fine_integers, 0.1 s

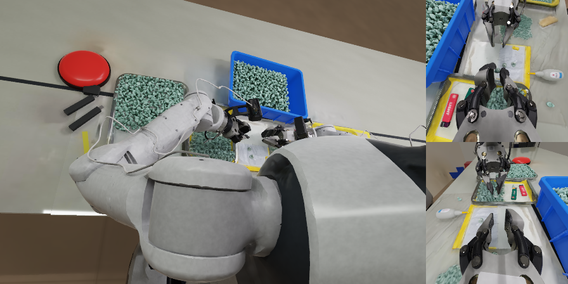R 373 -110 64, 0 99 -15, 100 0 0, 23. L 364 -28 76, 9 -83 -54, -99 -13 2, 8. Camera -63 317 802, 45 -27 -85, -2 -96 29
37279,-11033,6438,-13188,-13203,-11339,2325,36393,-2847,7606,17405,-15136,9208,805

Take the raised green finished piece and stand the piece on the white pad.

37259,-11047,6418,-13187,-13233,-11312,2329,37307,-6072,7421,16053,-16095,8935,454
